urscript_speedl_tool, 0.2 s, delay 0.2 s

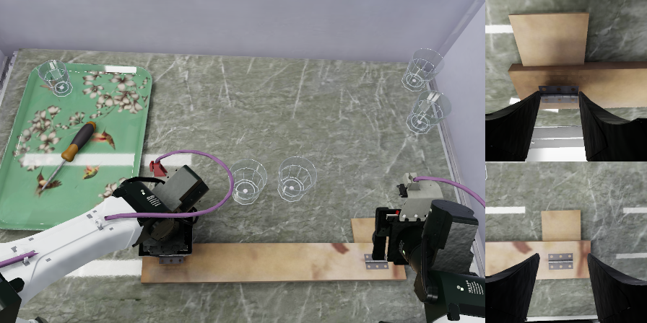R 334 745 219, 4 73 68, 100 -6 1, 62. L -101 811 203, 4 98 18, 100 -4 2, 48. Camera 856, 5 89 45, 100 -6 0

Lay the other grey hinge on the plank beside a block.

speedl(in_tool([0.000, 0.000, 0.000, 0.00, 0.00, 0.00]), a=5) # right
rq_move(72) # right
speedl(in_tool([-0.003, -0.001, 0.003, 0.02, -0.01, 0.00]), a=5) # left
rq_move(74) # left
